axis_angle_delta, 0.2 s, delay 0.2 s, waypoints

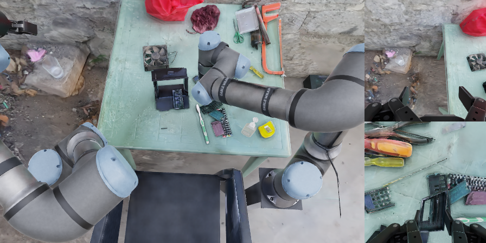R 381 -120 73, -16 -6 -98, -92 -36 17, 45. L 375 490 444, 51 1 -86, 2 -100 -1, 87. Camera -161 -26 1108, 37 1 -93, 5 -100 1

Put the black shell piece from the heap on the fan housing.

right position: -5.1 4.8 -0.5; rotation: 0.03 -0.10 -0.99 24.7; gripper: 3.3
